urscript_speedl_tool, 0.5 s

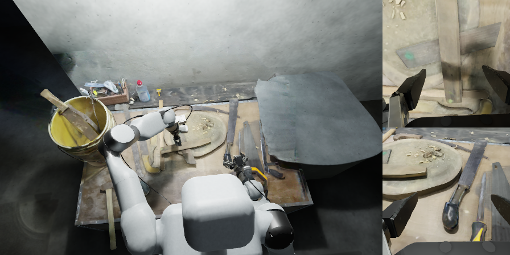R 229 1297 500, -17 55 82, 97 -3 22, 100. L -89 1295 596, 14 99 2, 21 -1 -98, 79. Camera 1454, -1 88 47, 100 1 0

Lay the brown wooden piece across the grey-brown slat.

speedl(in_tool([0.000, 0.000, 0.000, 0.00, 0.00, 0.00]), a=5) # right
rq_move(0) # right
speedl(in_tool([0.001, -0.001, -0.004, 0.00, 0.01, 0.00]), a=5) # left
rq_move(52) # left
